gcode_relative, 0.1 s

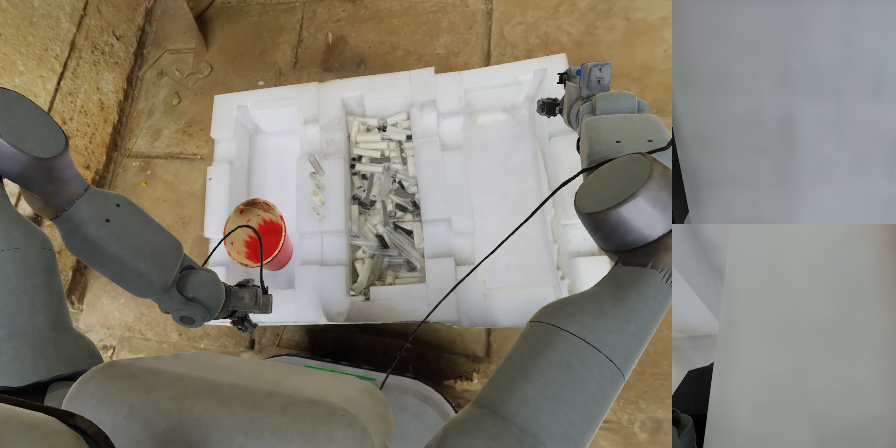R 725 -421 176, 59 10 -80, 15 -99 -1, 55. L 149 229 183, -2 4 -100, -99 -16 2, 77. Camera 163 -175 1110, 22 24 -95, 14 -97 -21

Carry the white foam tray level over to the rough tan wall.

T1 G91 G1 X0.0 Y0.0 Z0.0 A0.0 B0.0 C0.0 S15.2
T2 G91 G1 X0.0 Y0.0 Z0.0 A0.0 B0.0 C0.0 S36.7
